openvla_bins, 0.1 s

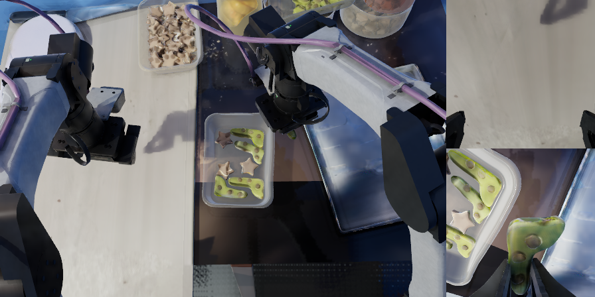R 116 -41 834, 7 40 91, 89 -44 13, 14. L -202 12 806, 8 41 91, 99 10 -13, 89. Camera 860, -8 -40 -91

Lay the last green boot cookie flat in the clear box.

121 129 128 127 122 114 35 128 128 128 128 128 128 255
